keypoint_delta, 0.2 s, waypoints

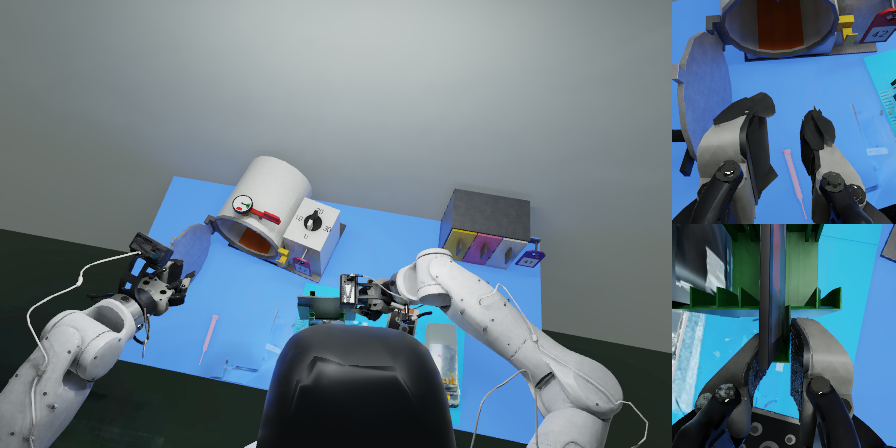R 54 1041 355, -64 77 1, 2 0 100, 14. L -298 866 362, 38 57 73, 88 1 -47, 15. Camera 1167, 1 87 48, 100 -1 0

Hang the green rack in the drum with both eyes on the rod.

R500489500501501514501502486 L500500500515500492485500508
